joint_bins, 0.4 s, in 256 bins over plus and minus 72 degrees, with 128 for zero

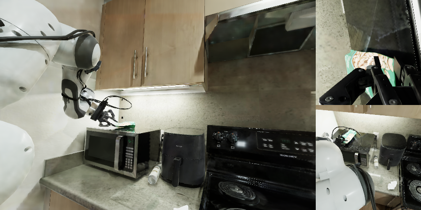R joints 17 25 23 -95 -82 120 18, 707 317 322, 79 -38 -49, -44 21 -87, 27. Camera -25 -306 391, 92 38 8, 37 -93 4

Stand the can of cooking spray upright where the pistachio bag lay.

128 124 134 131 152 118 122 84
